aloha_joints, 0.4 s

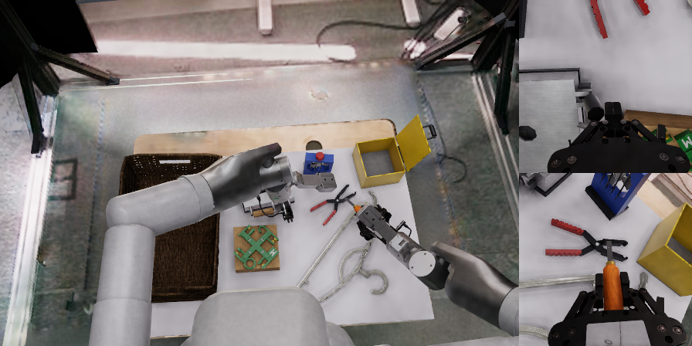R joints 31 82 -81 -112 42 -2 -14, 391 -278 90, 74 34 -58, 61 -71 35, 18. L joints -83 -2 115 -63 -67 51 -27, 426 -87 68, 2 -18 -98, -99 -14 1, 0. Camera 14 -5 1238, 41 -1 -91, -7 -100 -2
[-1.454, -0.039, 2.008, -1.095, -1.167, 0.889, -0.480, 0.00, 0.533, 1.437, -1.421, -1.948, 0.738, -0.039, -0.248, 0.25]

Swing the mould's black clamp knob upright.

[-1.465, -0.060, 2.030, -1.035, -1.145, 0.861, -0.535, 0.00, 0.628, 1.329, -1.390, -2.101, 0.623, 0.369, -0.270, 0.00]
